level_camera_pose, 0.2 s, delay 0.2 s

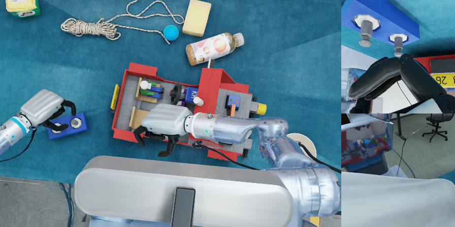R -44 874 62, -42 42 -80, -85 12 51, 40, tips -33 97 116, -52 127 135, -53 87 95, -55 85 65, -70 83 53. L -296 1038 159, 66 65 -38, 49 0 87, 29, tips 22 99 117, 44 119 138, 38 76 82, 48 74 63, 62 70 51. Camera 1112, 0 99 17, 100 0 0
R489718266458542420415512551040t500500500i500500500m500500500r500500500l500500500 L426760290566565462549500587029t500500500i500500500m500500500r500500500l500500500

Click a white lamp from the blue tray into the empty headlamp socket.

R486721268455542421418516555047t500500499 L426760290566565462549500587027
